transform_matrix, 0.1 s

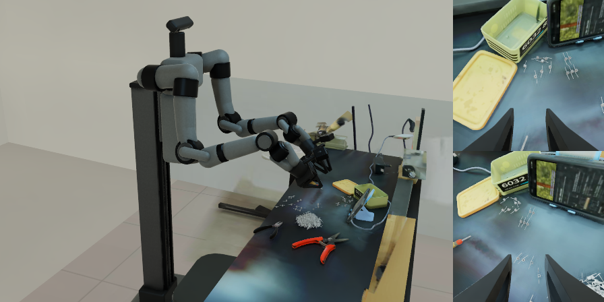R 614 -177 114, 60 51 -62, 42 -86 -31, 31. L 624 6 92, 71 -25 -66, -34 -94 0, 29. Base. Camera 795 -1804 816, -28 90 -34, 95 30 0
right matrix: 0.687 0.415 0.597 0.614 0.071 -0.855 0.514 -0.177 0.723 -0.311 -0.617 0.114; gripper: 0.031
left matrix: 0.622 -0.335 0.707 0.624 -0.222 -0.942 -0.252 0.006 0.751 0.000 -0.661 0.092; gripper: 0.029
base: 0.000 0.000 0.000

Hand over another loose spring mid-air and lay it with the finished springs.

done
